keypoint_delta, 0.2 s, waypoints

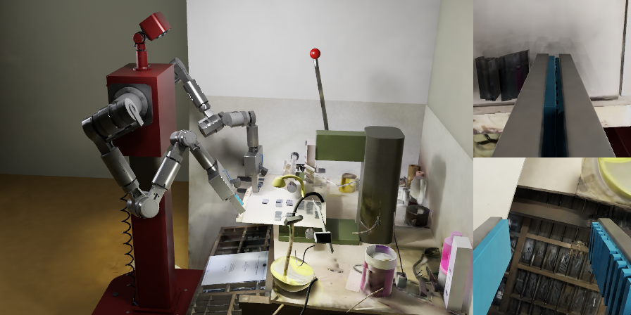R 12 746 1562, 55 83 6, 10 1 -99, 41. L 76 818 1870, 6 100 -2, -24 0 -97, 0. Camera 837, 0 34 94, 100 0 0

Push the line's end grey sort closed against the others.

R500500500501501495500501504 L500502501499500500499500500
